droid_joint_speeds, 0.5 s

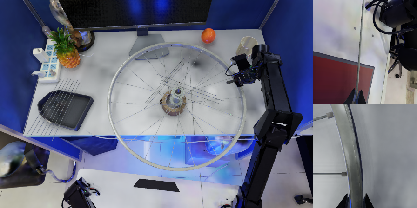R joints -4 133 122 -62 -9 -27, 523 -311 62, 26 12 -96, 42 -91 -1, 13. L joints -125 139 125 -69 -45 -142, -173 -179 101, 51 -48 -71, 18 -75 63, 1. Camera 12 -14 886, 40 7 -91, 11 -99 -2

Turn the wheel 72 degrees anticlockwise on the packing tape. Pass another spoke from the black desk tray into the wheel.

[0.00, 0.00, 0.00, 0.00, 0.00, 0.00, 1.00, 0.25, -0.04, -0.01, -0.11, 0.24, 0.31, 1.00]
